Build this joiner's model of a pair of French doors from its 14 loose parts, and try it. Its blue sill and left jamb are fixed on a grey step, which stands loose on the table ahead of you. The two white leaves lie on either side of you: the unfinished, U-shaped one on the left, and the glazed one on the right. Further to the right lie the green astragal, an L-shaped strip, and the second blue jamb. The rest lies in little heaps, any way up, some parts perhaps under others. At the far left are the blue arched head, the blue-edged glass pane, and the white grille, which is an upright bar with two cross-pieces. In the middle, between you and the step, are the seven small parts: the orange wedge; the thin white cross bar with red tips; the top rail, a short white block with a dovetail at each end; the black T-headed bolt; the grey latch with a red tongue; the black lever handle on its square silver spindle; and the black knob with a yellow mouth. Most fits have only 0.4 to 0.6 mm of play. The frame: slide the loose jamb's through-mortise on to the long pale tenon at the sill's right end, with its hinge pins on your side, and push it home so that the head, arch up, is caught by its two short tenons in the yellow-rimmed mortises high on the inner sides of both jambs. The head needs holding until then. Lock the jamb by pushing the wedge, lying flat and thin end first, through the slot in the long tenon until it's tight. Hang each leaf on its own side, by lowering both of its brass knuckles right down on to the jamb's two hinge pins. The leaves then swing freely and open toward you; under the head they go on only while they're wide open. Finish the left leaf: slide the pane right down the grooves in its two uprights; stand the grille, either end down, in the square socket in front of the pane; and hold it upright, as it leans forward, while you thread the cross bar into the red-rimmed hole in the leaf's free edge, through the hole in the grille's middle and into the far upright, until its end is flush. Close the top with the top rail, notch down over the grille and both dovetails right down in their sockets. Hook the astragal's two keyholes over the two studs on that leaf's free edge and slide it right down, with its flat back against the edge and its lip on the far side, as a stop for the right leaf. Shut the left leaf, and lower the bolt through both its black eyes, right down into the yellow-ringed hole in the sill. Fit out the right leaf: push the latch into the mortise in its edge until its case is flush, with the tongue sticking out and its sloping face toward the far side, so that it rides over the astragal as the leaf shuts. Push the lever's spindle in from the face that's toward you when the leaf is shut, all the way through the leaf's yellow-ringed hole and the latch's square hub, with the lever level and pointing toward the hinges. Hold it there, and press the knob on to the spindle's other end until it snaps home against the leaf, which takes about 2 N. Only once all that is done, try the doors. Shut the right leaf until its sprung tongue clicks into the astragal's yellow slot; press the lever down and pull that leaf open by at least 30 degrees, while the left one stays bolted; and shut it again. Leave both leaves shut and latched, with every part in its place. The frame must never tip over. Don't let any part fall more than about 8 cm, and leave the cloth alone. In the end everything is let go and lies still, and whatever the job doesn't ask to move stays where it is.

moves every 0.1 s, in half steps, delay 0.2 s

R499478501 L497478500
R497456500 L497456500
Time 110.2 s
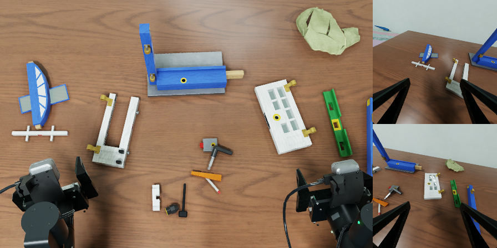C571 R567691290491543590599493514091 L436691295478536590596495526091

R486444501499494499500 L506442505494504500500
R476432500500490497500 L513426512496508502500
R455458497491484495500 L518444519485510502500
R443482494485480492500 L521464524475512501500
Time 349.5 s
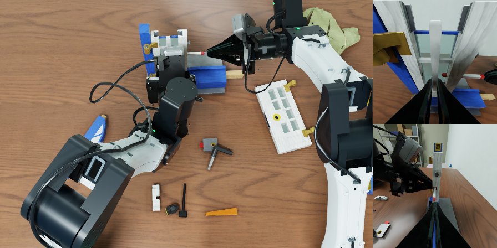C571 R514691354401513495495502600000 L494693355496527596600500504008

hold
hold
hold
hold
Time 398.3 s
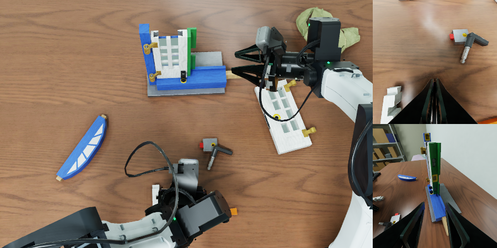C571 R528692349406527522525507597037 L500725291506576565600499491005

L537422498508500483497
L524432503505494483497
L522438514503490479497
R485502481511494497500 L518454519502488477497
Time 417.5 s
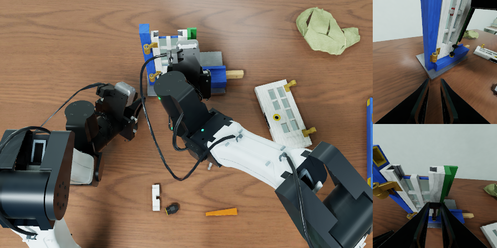C571 R499686351496535594600501504019 L476711340556533576582492443019

R503494506
R503494506
R503494506
R503494506
R503496506
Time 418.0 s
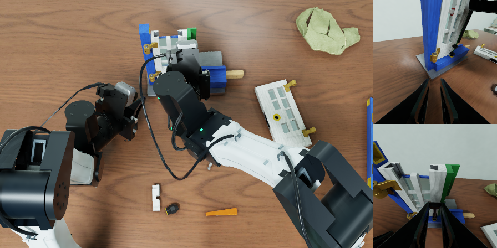C571 R499687351496535594600501504019 L476711340556533576582492443019

R504498504
R504498504
R503500503
hold
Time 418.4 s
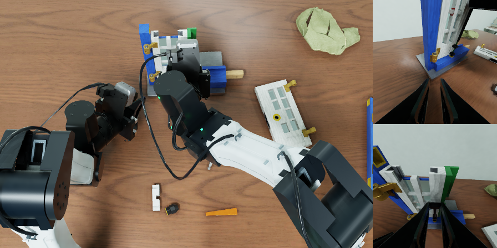C571 R499686352496534594600502504019 L476711340556533576582492443019

hold
hold
R497506497
R496510496
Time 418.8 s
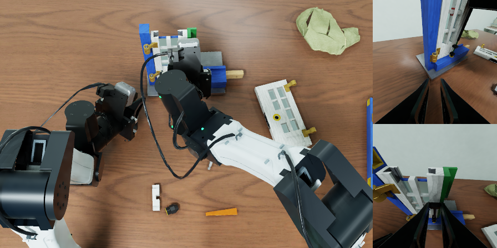C571 R499686352496534594600502504019 L476711340556533576582492443019

R496514496
R494520495
R495520493
R495516493
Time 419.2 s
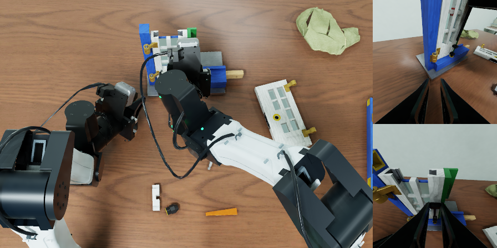C571 R499686353495533594600503504019 L476711340556533576582492443019

R498512493
R497510492
R497512492
R497512492
R500512494
R503510494
R503508494
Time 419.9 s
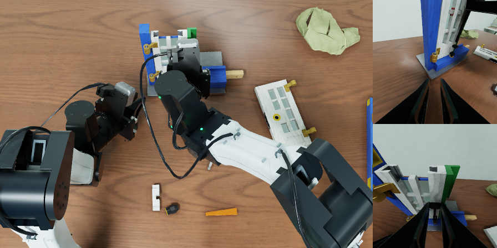C571 R499687353495533594600502504019 L476711340556533576582492443019

R504508496
R504508496
R504508496
R503506497
hold
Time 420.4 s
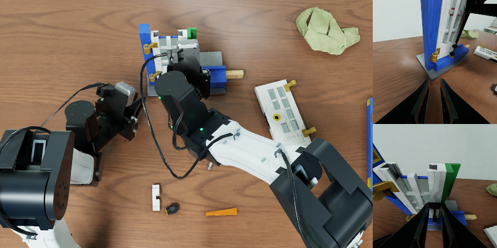C571 R499688352496534594600502504019 L476711340556533576582492443019

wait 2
R499504499
R499506499
R499510499
R500512500
R500512500
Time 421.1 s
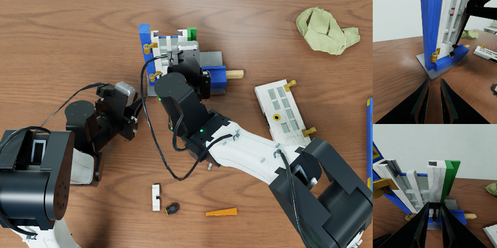C571 R499688352496534594600502504019 L476711340556533576582492443019

R500510500
R500506500
hold
hold
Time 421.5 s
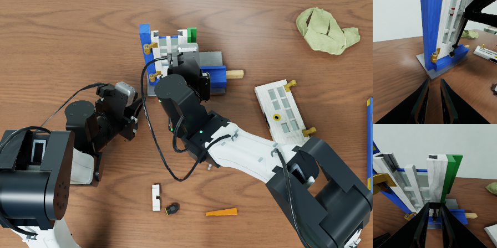C571 R499690352496534594600501504019 L476711340556533576582492443019

hold
R500506500
R500510500
R500514500
R500516500
R500516500
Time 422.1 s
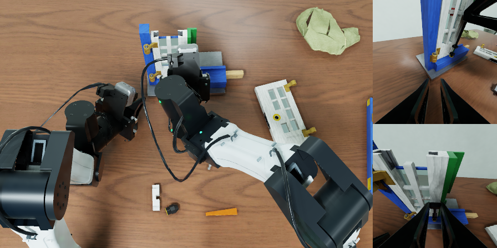C571 R499691352496534594600502504019 L476711340556533576582492443019

R499516499
R499516499
R499516499
R500516500
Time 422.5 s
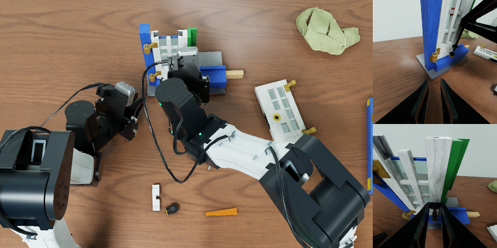C571 R499694352496534594600501504019 L476711340556533576582492443019

R500518500
R500518500
R500516500
R499516501
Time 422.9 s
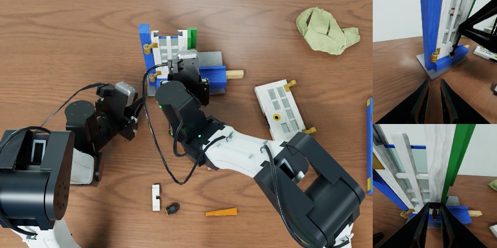C571 R499697352496534594600501504019 L476711340556533576582492443019

R499516501
R500518500
R500518500
R500516500
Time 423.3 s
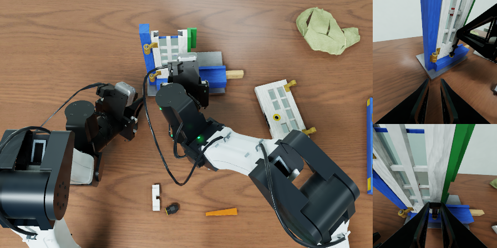C571 R499699352496534594600501503019 L476711340556533576582492443019

R500512500
R500508500
R500504500
R500504500
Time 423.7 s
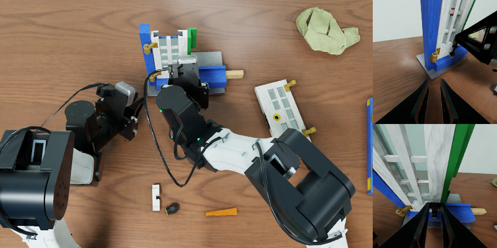C571 R499701352496534594600501503019 L476711340556533576582492443019

hold
R500504500
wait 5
R501502501
R503504503
R503504503
hold
hold
hold
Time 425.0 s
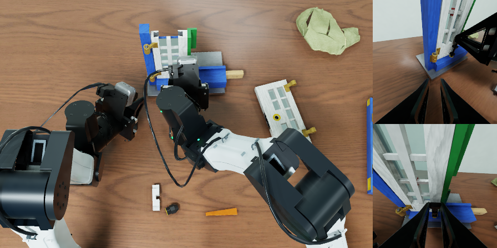C571 R499701352496534594600502503019 L476711340556533576582492443019

R500502500497498500516
R500502500497498500516
R500500500499500501513
R503496503
R503494503
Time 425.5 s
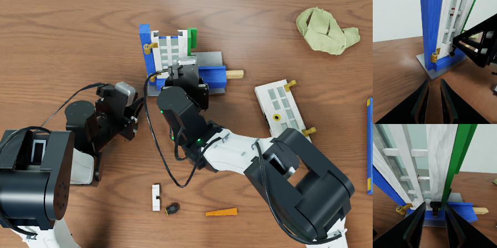C571 R498702352495535594600502505033 L476711340556533576582492443019

R503494503
R501484487
R497472470504500501500
R497468462
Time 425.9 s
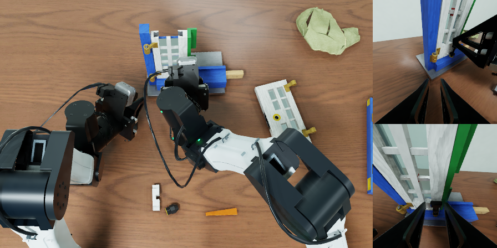C571 R498703351495535593600502505033 L476711340556533576582492443019

R497458462506502503500
R494446471509502505500
R497446476510504507500
R499454483509504505500
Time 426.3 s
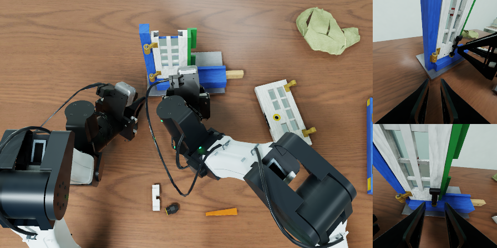C571 R499705346495538592600499506033 L476711340556533576582492443019

R498456485509504505500
R496452483507502507500
R499450480507502507500
R498450482507502507500
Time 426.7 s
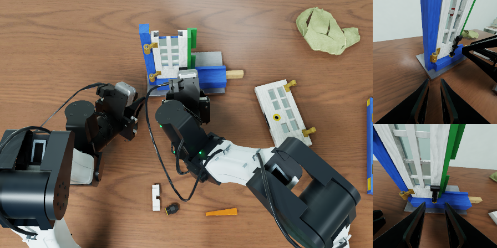C571 R499704344496538592600499505033 L476711340556533576582492443019

R495454487509502505500
R497458492509502505500
R497460494509502505500
R497460494509502505500
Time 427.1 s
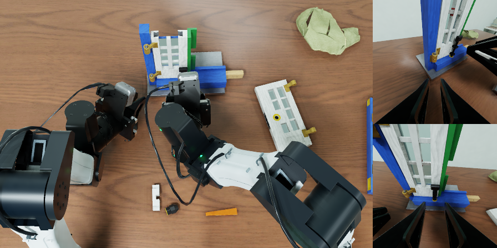C571 R499703342496538592600500505033 L476711340556533576582492443019

R496458496509502505500
R496458496509502505500
R497462497509502505500
R500476500504502504500
